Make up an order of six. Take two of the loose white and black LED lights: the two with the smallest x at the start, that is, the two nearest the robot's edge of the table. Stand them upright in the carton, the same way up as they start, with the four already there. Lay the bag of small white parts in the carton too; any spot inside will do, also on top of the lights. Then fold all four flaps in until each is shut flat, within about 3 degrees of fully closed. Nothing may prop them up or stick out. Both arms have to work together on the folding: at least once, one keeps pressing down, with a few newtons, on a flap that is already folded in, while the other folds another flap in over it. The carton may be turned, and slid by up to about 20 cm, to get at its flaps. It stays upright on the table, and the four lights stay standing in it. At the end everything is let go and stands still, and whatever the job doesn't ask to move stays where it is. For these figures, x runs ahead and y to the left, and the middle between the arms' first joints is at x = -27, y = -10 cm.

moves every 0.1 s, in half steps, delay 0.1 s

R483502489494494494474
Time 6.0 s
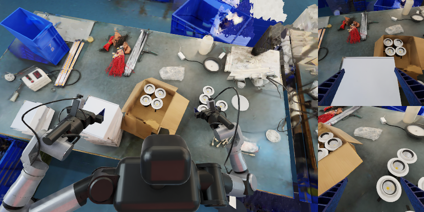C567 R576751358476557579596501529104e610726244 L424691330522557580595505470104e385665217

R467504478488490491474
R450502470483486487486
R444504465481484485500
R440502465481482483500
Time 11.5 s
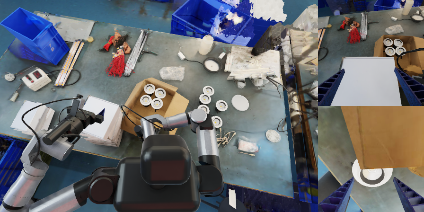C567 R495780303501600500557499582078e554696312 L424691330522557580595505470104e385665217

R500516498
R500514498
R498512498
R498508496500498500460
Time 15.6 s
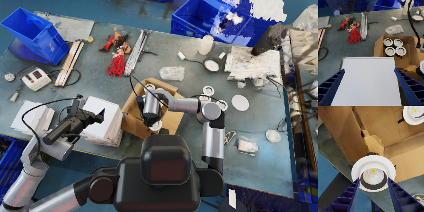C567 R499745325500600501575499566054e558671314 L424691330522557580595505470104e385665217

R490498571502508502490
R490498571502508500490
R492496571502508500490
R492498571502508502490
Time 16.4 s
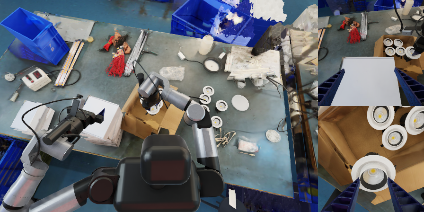C567 R495749352500600502580499560054e543675312 L424691330522557580595505470104e385665217

R503564510
R500560502
R498556500
R500552502
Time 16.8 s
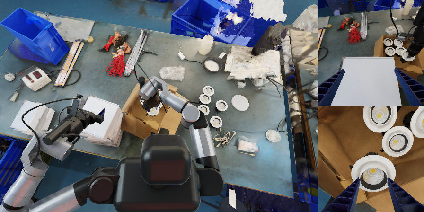C567 R495761353499600502581499559054e540682312 L424691330522557580595505470104e385665217

R502550502
R500548500
R498546498
R498526498
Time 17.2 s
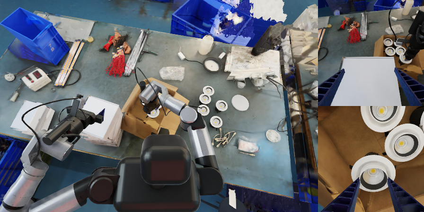C567 R495772353499600502581499559054e539687311 L424691330522557580595505470104e385665217

R500520498
R498522498
R500524494
R498520496
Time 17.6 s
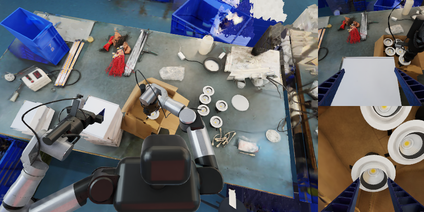C567 R495777352500600502581499559054e539690311 L424691330522557580595505470104e385665217

R498516500
R498514502
R500508504
R500508504
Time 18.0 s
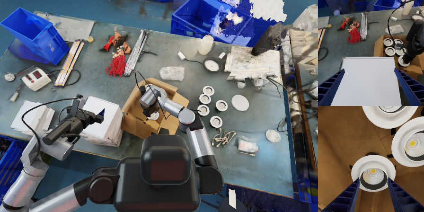C567 R494781351500600502581499559054e538692310 L424691330522557580595505470104e385665217

R500510504
R500512502
R500508502
R498504504500500500517
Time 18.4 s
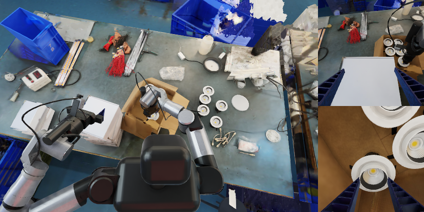C567 R495783351500600502581499559054e538693310 L424691330522557580595505470104e385665217

R498502504500500500517
R500500502500502500513
hold
hold
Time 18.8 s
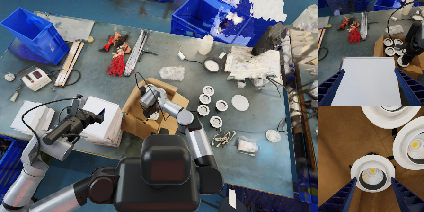C567 R494783352500600502581499559069e537694310 L424691330522557580595505470104e385665217

hold
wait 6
R504482502500496498517
R508462502500492498517
R520474505500480492509
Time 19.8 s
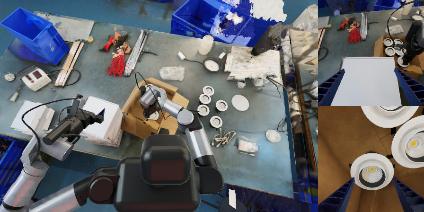C567 R495781352501600502580499560080e537693310 L424691330522557580595505470104e385665217

R532494506497468484500
R538504506497466480500
R540502508497466482500
R540504506497466482500
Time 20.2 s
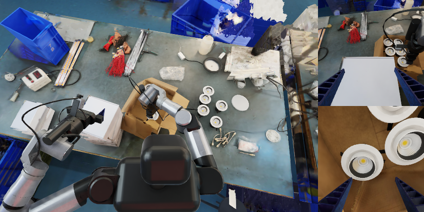C567 R502779353511599501564492576085e534691309 L424691330522557580595505470104e385665217

R540504506497466482500
R536504502497472484500
R534502502497478488500
R530502494498486494500
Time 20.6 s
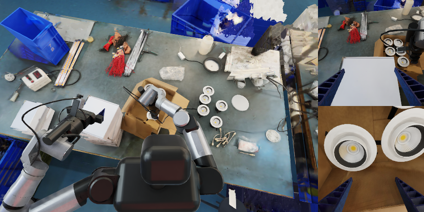C567 R510779354521598502545488589085e534692309 L424691330522557580595505470104e385665217

R532502490500494496500
R527502487
R523502487
R521502489
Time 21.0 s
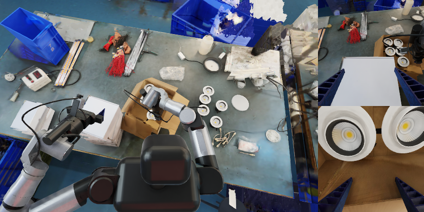C567 R516779352524597503541487590085e542690311 L424691330522557580595505470104e385665217

R520502491500496500500
R523502489
R529504486
R529506486498498496500
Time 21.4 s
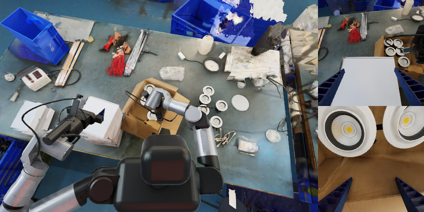C567 R518779351522597504539487591085e548689313 L424691330522557580595505470104e385665217

R533506486
R535506486498498496500
R537506484
R535506484498498496500
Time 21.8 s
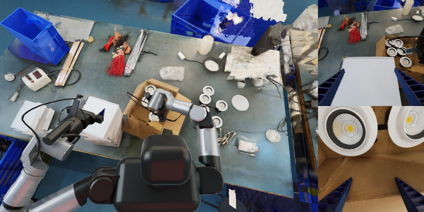C567 R522779349522598505537487592085e553688313 L424691330522557580595505470104e385665217

R535506486
R535506486498498496500
R537506486
R537506486498498496500
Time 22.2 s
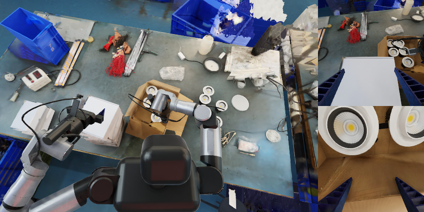C567 R526779347521598505535487593085e559687314 L424691330522557580595505470104e385665217

R535506486
R535506484498498496500
R537506484
R537506484498498496500
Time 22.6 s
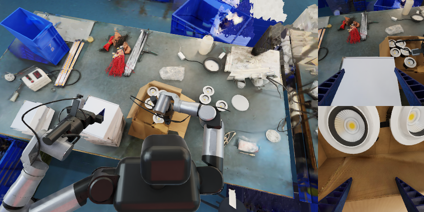C567 R530779346521598506533487593085e564686313 L424691330522557580595505470104e385665217

R537506484
R537506484498498494500e526510495
R535506484498498494500e526510495
R535506482
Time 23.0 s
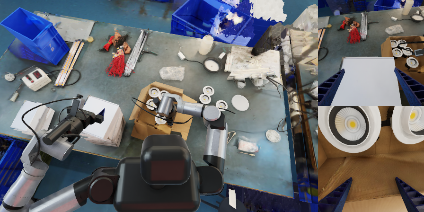C567 R534779344521597507531487594085e569686313 L424691330522557580595505470104e385665217

R537506484498498496500
R535506484
R535506482498498496500
R537506482498498496500
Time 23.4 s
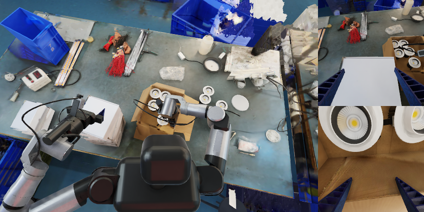C567 R538779342521598507529487595085e573686312 L424691330522557580595505470104e385665217

R537506482496496496500
R535506482496496496500
R535506482
R535506482498498496500
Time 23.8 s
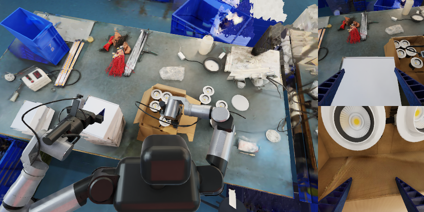C567 R542778340520598508526487596085e578685311 L424691330522557580595505470104e385665217

R535508482498498494500
R535508480498498494500
R535506480498496496500
R537506480
